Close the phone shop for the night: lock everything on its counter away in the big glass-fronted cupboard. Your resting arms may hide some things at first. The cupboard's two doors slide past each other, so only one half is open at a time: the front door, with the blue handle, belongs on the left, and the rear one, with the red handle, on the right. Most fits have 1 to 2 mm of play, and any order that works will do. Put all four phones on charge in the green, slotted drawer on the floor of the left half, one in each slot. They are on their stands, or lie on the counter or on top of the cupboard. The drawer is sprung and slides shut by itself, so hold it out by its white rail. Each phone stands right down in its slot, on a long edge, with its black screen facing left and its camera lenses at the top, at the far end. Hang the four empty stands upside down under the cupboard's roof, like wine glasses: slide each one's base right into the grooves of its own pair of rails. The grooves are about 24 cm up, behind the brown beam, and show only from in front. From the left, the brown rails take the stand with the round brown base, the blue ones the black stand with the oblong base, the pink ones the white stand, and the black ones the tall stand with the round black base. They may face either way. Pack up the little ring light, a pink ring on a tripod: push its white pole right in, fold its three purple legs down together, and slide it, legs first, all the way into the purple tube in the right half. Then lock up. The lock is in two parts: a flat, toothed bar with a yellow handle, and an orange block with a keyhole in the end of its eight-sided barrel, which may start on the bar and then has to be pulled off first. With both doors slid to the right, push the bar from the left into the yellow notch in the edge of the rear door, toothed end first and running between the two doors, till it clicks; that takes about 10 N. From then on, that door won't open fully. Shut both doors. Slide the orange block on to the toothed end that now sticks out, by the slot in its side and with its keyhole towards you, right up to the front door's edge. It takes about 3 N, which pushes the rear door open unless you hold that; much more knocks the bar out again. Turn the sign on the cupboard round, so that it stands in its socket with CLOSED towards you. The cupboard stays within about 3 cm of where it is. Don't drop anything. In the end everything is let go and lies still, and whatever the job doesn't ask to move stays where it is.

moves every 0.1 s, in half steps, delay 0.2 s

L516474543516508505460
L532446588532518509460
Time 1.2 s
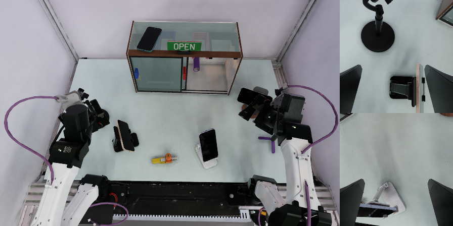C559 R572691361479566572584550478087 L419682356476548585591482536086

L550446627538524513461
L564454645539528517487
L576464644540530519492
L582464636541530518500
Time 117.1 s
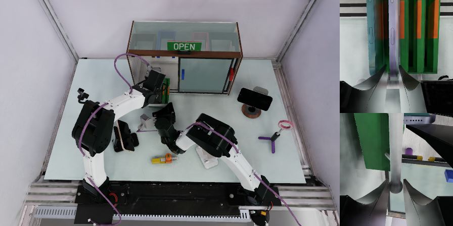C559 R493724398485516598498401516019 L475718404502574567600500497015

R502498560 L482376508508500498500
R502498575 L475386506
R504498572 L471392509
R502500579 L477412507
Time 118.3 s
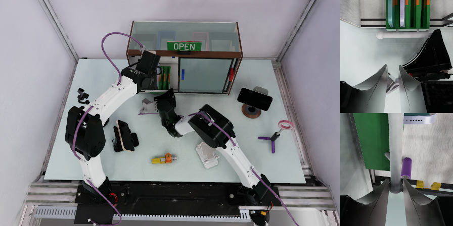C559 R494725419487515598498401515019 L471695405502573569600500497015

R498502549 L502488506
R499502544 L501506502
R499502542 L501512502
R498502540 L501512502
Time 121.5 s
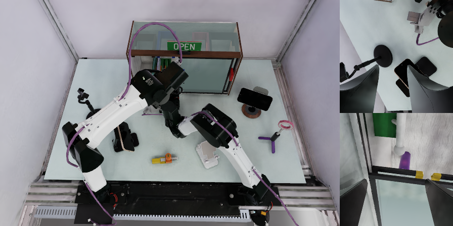C559 R499724416489516598496401515080 L475670374485572568567558454039

R602458443477512499500 L469462487505502511500
R609448447476512503500 L473462487507500508500
R618440455475512508500 L476462489506500506500
R632446452471514509500 L478464490506500505500
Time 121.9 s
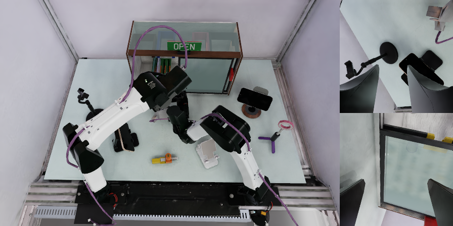C559 R512723405495528596490404528086 L474669371483571568561562450039

R639456450467514508500 L483472493
R645470442464516511500 L490486495
R648482437460516513500
R644486432458516519500 L503508501
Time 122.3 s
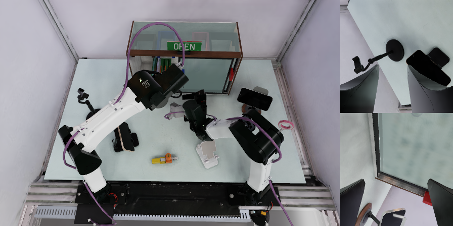C559 R533714399501541591493409541086 L471664370482569570560564452039

R639486429457516524500 L505508503
R628472439465514534500 L508508504
R618460448470514539500 L508508504
R602474478478514536500 L507508502
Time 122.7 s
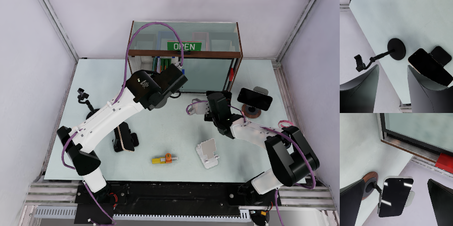C559 R557708392506555583505417555086 L470664370481569570560565453039

R587482510483514533500 L505508503
R548488554496508526500 L505508503
R521490581507502521500 L505508503
R500520567502500512500 L505508503
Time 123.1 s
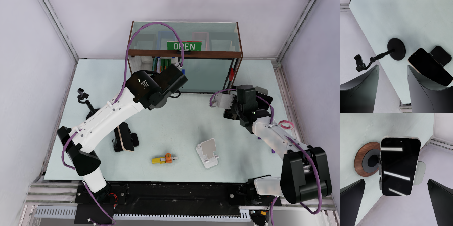C559 R577704389508565576522425562086 L470664370481569570560565453039

R492536549500500506500 L505506503
R494514533504502505500 L505504503
R496486526510502505500 L504502501
R496466526514502506500
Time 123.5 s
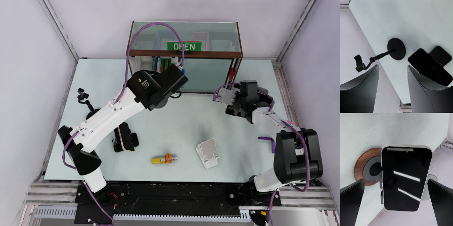C559 R580713395506571570526431568086 L470664370481569570559565452039

R496460526516502505500
R495462525516502505500
R497462524516502505500
R496464522514502506500
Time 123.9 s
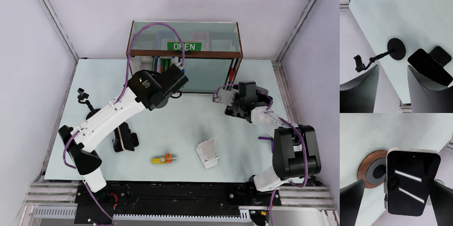C559 R579715395506572569526432569086 L471665370481569570559565452039

R497470518512502505500
R499478511508502504500
R501488502
R501494497
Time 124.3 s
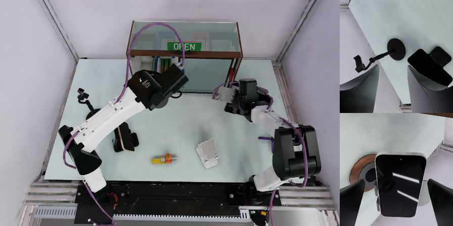C559 R579712398505569573527429565086 L471665370481569570559565452039

R501496497
hold
R501504496
R501504497
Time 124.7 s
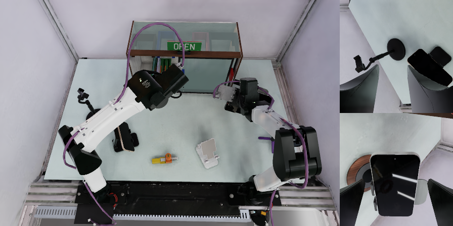C559 R579710399505567574528428564086 L471665370481569570559565452039

R501504497
R501504497
R499504498
R499504496
R499504496
R499504498
R499504498
R499504498
R499504498
R499504498
R504510501500500500500
R510516505502502499500
R511522513
R510528520
R507534523
R505534522
R503524522
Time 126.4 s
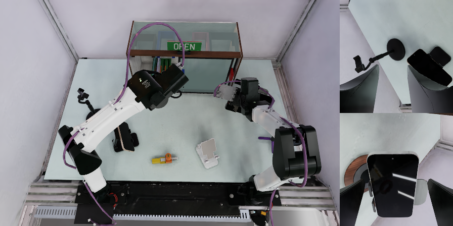C559 R580711400505567574529428563086 L471665370481569570559565452039

R503518524
R502516527
R503516529
R502510527
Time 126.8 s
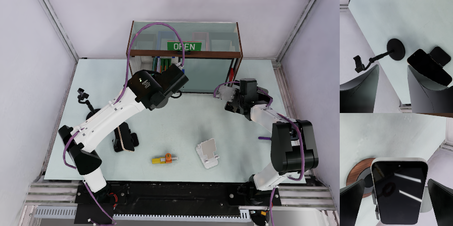C559 R580715401506568573529429564086 L471665370481569570559565452039

R503504522
R502500518
R501500516
R500500515
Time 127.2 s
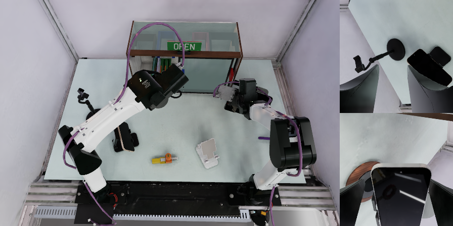C559 R581717403506568573530429564086 L471665370481569570559565452039

R502502514504498499460
R502502512504500499460
R502502508502500499460
R500508500499500498460
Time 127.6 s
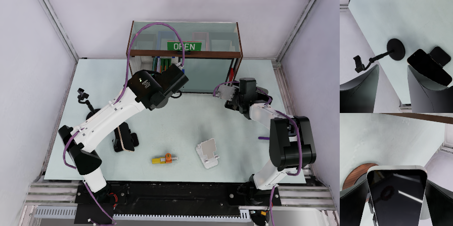C559 R581716404506567574529428563073 L471665370481569570559565452039

R500506500497500499460
R500506500497500499460
R499506498
R501506496
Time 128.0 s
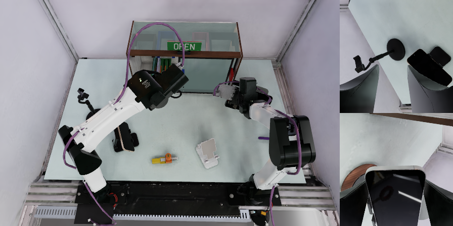C559 R581716405506566575529427562071 L471665370481569570559565452039

R501506496
R501506496
R501506496
R501506496
R501506496
R501506496
R501506496
R501506496
R501506496
R501506496
R501504496
R501504496
R501504496
R501504496
R501504496
R499504496
R501504496
R501504496
R501504496
R501504496
R501504496
R501504496
R499504496
R502496499496500499490 L513510488504508520500
R504490501494498500490 L528520475506516540500
R509468510495502506490 L563536453509528556500
R512448517499504511490 L585558438511536570500
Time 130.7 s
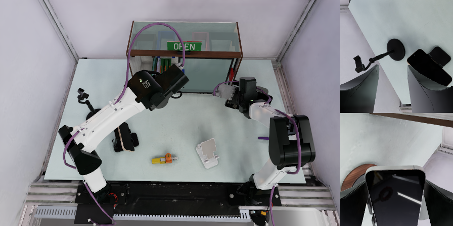C559 R581716405506567574528428563071 L472664369482568571558566452039

R514428512505514522490 L593570429516538577500
R517408507513522527490 L589566424521540575500
R514402498516534537490 L579552423528538569500
R510396486516542543490 L572542423534538563500
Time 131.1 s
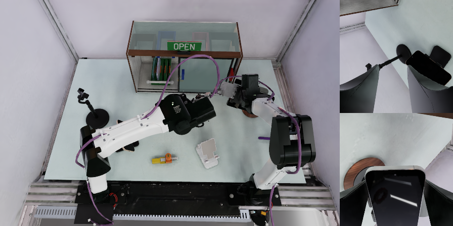C559 R583716404505574568532435569071 L489672358482560578527579445039

R502402479511550549490 L567536425537538558500
R495414477508554552490 L567536425538538555500
R480434475502556554490 L568538428537538545500
R470452470496558556490 L569542434535538537500
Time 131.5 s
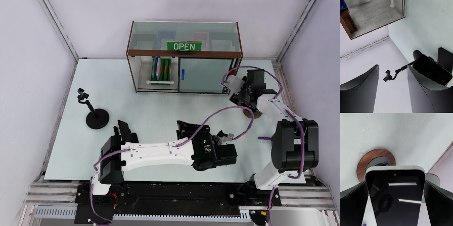C559 R584711398505578562555446564071 L505680343488547588494588452039

R460456466495562556490 L551532469527528527500
R450458467492564555490 L536524501523518520500
R441458466490566555490 L505518536516506518500
R433460467488568554490 L483518553512500519500
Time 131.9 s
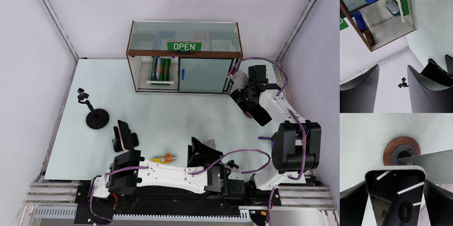C559 R582711390503586551581468550071 L516687332500536593474590465039

R422462466483570553490 L475514548510498518500
R416466466479572553490 L479498534510498512500
R408466466476574550490 L488480516509500503500
R403468465473576548490 L490474507509500501500
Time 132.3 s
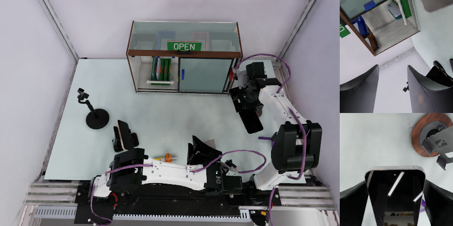C559 R574709382498592539597492524071 L516693337499535594467588467039

R397466465470574545490 L485474507509500503500
R394466468469574541490 L485474507509500503500
R392468471467572534490 L485476505509500503500
R390470470463572530490 L489484504507500502500
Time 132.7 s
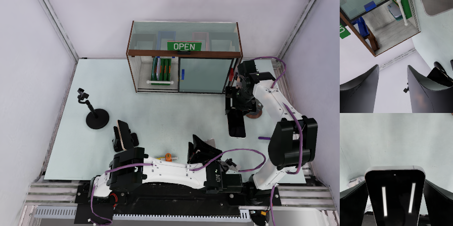C559 R561708375491597523599511490071 L517692338499534594467589468039

R390472470462572525490 L492496502
R392474469459572521490 L496504501
R392476471459570515490 L498506501
R393476473457568511490 L500504500
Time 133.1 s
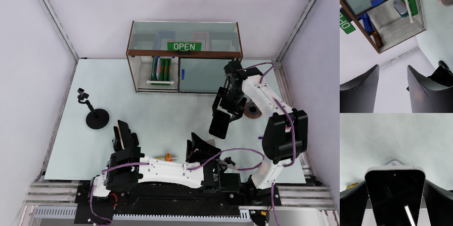C559 R547707369487599505590514458071 L515689338499530595467590471039

R407484485466556506490 L500504500
R420488494476546503490 L500504500
R446486502488532502490 L500504500
R466480504497522503490 L500504500
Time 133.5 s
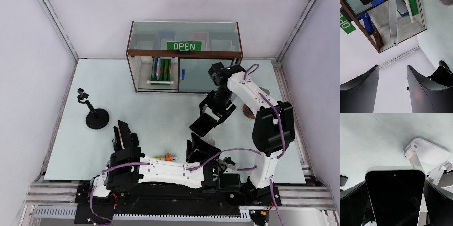C559 R533708365486598489575503434071 L515689338499530595467590471039

R477474507502514508490 L500504500
R483474505505510509490 L500504500
R483474507505506509490 L500504500
R483474507505504509490 L500504500
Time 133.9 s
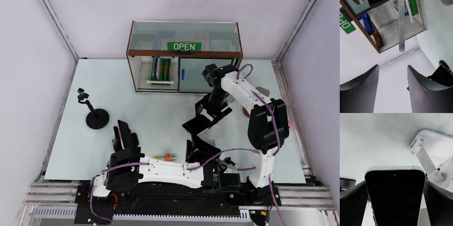C559 R530710365487598485569498427071 L515689338499530595467590471039

R485474507505504509490 L500504500
R489478504504502507490 L501504502
R494484500 L501504502
R497488499 L500504500
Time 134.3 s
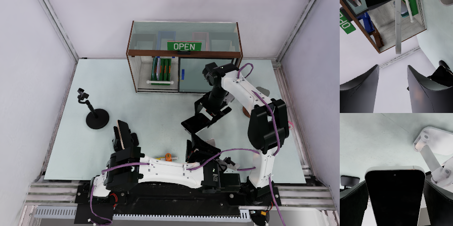C559 R529708366485598486567500426071 L515689338499530595467590471039

R498488501 L500504500
R500490500 L500504500
R500492500
hold
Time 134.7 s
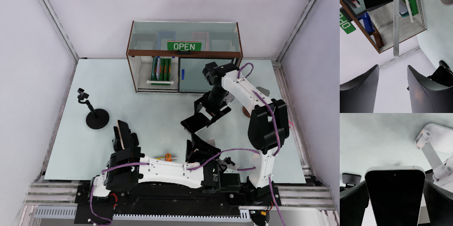C559 R528707366483598486566501425071 L515689338499530595466590471039

hold
hold
hold
hold
